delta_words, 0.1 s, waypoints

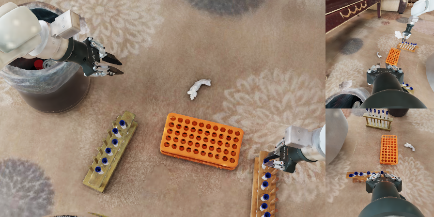R 287 1096 292, -34 94 6, 18 0 98, 14. L -109 901 482, 60 79 13, 20 1 -98, 25. Camera 1212, 0 92 38, 100 0 0

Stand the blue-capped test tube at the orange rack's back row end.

R up 8 near 1 tipaway 0 close 14 L right 33 down 14 near 19 tipleft 1 close 1
